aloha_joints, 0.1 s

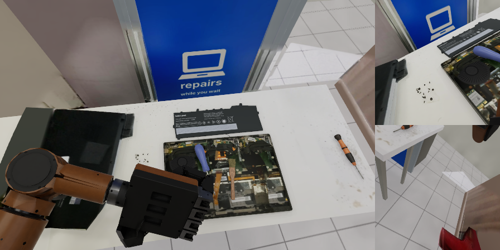R joints 85 -97 56 71 -104 -125 -45, 342 -554 165, 77 0 -63, 0 100 0, 150, tips -94 -46 167, -184 -206 116, -160 -231 111, -38 -91 42, -19 -109 35. L joints -88 -72 -98 91 -101 -87 -39, 368 197 58, 60 -8 -80, 18 -96 23, 21, tips -96 80 143, -84 98 142, -61 115 140, -37 91 42, -18 109 35. Camera 271 188 587, 47 0 -89, -1 -100 0
[-1.531, -1.264, -1.718, 1.592, -1.760, -1.513, -0.676, 0.14, -0.096, 0.080, 0.143, -0.084, 0.098, 0.142, -0.061, 0.115, 0.140, -0.037, 0.091, 0.042, -0.018, 0.109, 0.035, 1.485, -1.696, 0.969, 1.231, -1.816, -2.181, -0.777, 1.00, -0.094, -0.046, 0.167, -0.184, -0.206, 0.116, -0.160, -0.231, 0.111, -0.038, -0.091, 0.042, -0.019, -0.109, 0.035]

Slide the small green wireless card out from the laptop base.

[-1.521, -1.234, -1.729, 1.549, -1.787, -1.548, -0.593, 0.13, -0.096, 0.080, 0.143, -0.083, 0.097, 0.142, -0.061, 0.115, 0.139, -0.037, 0.091, 0.042, -0.019, 0.109, 0.034, 1.485, -1.696, 0.969, 1.231, -1.816, -2.181, -0.777, 1.00, -0.094, -0.046, 0.167, -0.183, -0.206, 0.116, -0.160, -0.231, 0.112, -0.038, -0.091, 0.042, -0.019, -0.109, 0.034]
